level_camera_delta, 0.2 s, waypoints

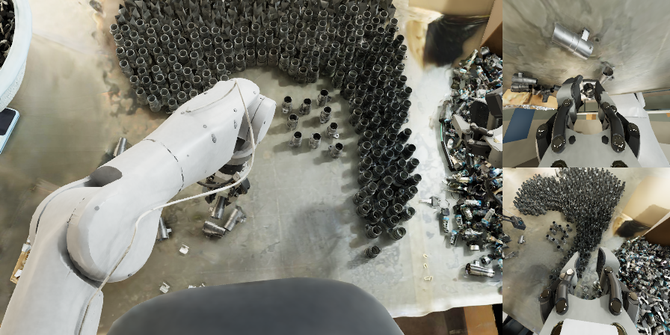R 363 690 315, -40 50 77, 89 0 45, 32. L -58 882 221, -16 93 -34, 91 1 -41, 19. Camera 935, 0 95 31, 100 0 0

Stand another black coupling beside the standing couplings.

R500500500500500500499 L502493500500499498481
